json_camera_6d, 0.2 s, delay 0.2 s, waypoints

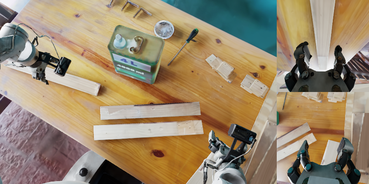R 303 161 743, 28 -47 84, 91 41 -7, 100. L -364 -80 889, 12 29 95, -31 92 -24, 79. Camera 878, 0 -26 -97
{"right": {"position": [0.303, 0.161, 0.743], "rotation": [0.311, -0.779, -0.545, 0.909, 0.412, -0.069], "gripper": 0.100}, "left": {"position": [-0.364, -0.080, 0.889], "rotation": [0.941, 0.268, -0.206, -0.314, 0.918, -0.241], "gripper": 0.079}}

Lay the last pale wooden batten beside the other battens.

{"right": {"position": [0.289, 0.216, 0.754], "rotation": [0.454, -0.813, -0.364, 0.851, 0.517, -0.093], "gripper": 0.100}, "left": {"position": [-0.365, -0.072, 0.913], "rotation": [0.942, 0.270, -0.201, -0.315, 0.916, -0.247], "gripper": 0.080}}
